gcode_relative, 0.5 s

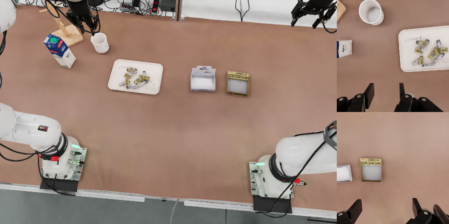R 535 -531 429, -10 1 -100, -1 -100 -1, 87. L 480 407 356, -5 4 -100, -11 -99 -3, 45. Camera -210 -8 1085, 41 2 -91, 9 -100 2

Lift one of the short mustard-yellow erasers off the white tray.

T2 G91 G1 X-11.0 Y-31.8 Z-49.8 A-0.2 B-0.3 C-2.4 S44.7
